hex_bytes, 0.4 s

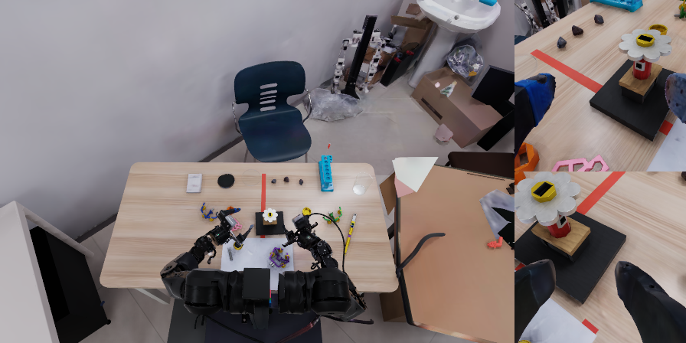R 107 1152 466, -51 46 72, 83 5 56, 38. L -66 1122 479, 76 15 64, 63 11 -77, 80. Camera 1249, -1 85 53, 100 2 0

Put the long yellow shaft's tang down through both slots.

71797168A62B74C9559678008008008008008001E2
